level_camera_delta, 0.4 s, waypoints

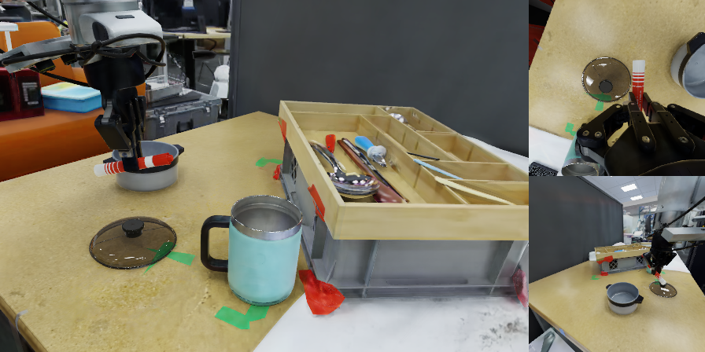R -181 232 507, 10 99 2, 1 -2 100, 16. Camera 344, 3 43 90, 100 -8 0

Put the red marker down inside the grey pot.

R482479652498493475484
